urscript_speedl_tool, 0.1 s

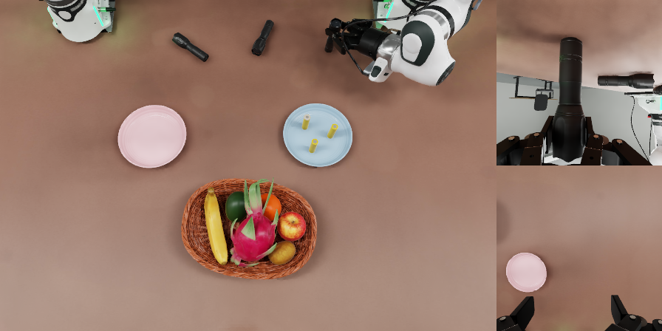R -570 534 332, 0 100 3, -100 0 3, 89. L 238 948 761, -67 34 66, -70 -1 -71, 38. Camera 1050, -2 94 33, 100 2 0

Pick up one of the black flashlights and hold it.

speedl(in_tool([-0.011, -0.029, 0.004, 0.00, 0.00, 0.00]), a=5) # right
rq_move(9) # right
speedl(in_tool([-0.028, 0.001, -0.012, 0.00, 0.00, 0.00]), a=5) # left
rq_move(255) # left
